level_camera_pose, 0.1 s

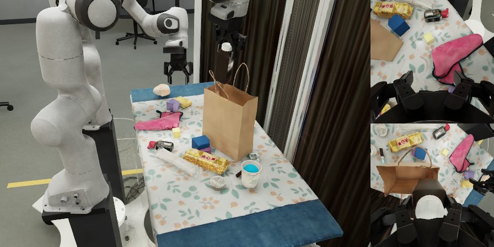R 154 397 1096, -7 98 18, -68 -17 71, 57. L -33 619 1307, -1 92 -40, -95 12 30, 74. Camera 818, 0 55 84, 100 0 0
R539599524493598518432483571057 L492655577499592460405512530074

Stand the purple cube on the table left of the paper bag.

R542598522492598516435483574017 L490665584498596473410510541074
